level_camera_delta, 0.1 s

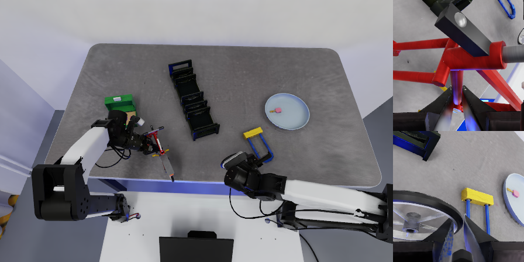R 167 730 280, 2 59 81, 79 -50 35, 8. L -150 753 318, 74 67 6, 59 -61 -53, 9. Camera 852, -1 89 46, 100 1 0

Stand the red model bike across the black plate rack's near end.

R500500500500500500492 L514487497500470495491
